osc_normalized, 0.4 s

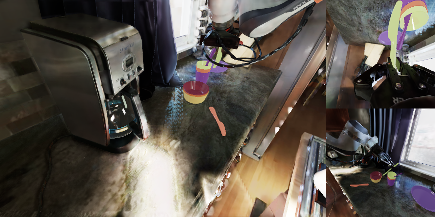R 561 -205 242, 21 -77 -60, 96 28 -2, 18. Camera 258 541 428, 52 -60 -61, -75 -67 1

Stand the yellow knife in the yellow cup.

[0.177, 0.028, 0.079, -0.203, -0.022, -0.233, 1.00]
